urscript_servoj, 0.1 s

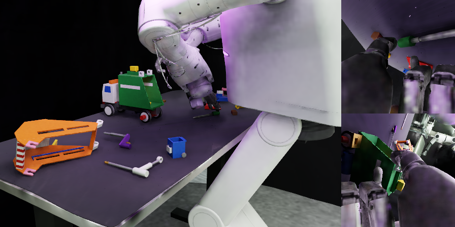R joints 85 -43 -2 70 -53 38 2, 484 -113 183, -49 68 -54, -81 -15 56, 26, tips -39 -78 199, -35 -109 197, -18 -75 99, 1 -78 91, 19 -87 80. L joints 81 -8 -32 83 -78 -17 -16, 312 -183 29, -26 -47 -85, 87 -49 0, 36, tips -46 74 198, -43 118 198, -17 75 101, 3 76 93, 21 82 84. Camera -227 922 338, 54 -80 -26, -83 -56 0
servoj([1.4782, -0.7582, -0.0403, 1.2157, -0.9204, 0.6596, 0.0270]) # right
rq_move(185) # right
set_thumb([-0.039, -0.078, 0.199]) # right
set_index([-0.035, -0.109, 0.197]) # right
set_middle([-0.018, -0.075, 0.099]) # right
set_ring([0.001, -0.078, 0.091]) # right
set_little([0.019, -0.087, 0.080]) # right
servoj([1.4081, -0.1436, -0.5613, 1.4531, -1.3653, -0.2899, -0.2763]) # left
rq_move(159) # left
set_thumb([-0.046, 0.074, 0.198]) # left
set_index([-0.043, 0.118, 0.198]) # left
set_middle([-0.017, 0.075, 0.101]) # left
set_ring([0.003, 0.076, 0.093]) # left
set_little([0.021, 0.082, 0.084]) # left

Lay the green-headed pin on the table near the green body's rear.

rq_move(180) # right
set_thumb([-0.039, -0.078, 0.198]) # right
set_index([-0.035, -0.108, 0.196]) # right
servoj([1.4032, -0.1377, -0.5617, 1.4487, -1.3671, -0.2915, -0.2775]) # left
rq_move(151) # left
set_index([-0.043, 0.117, 0.198]) # left
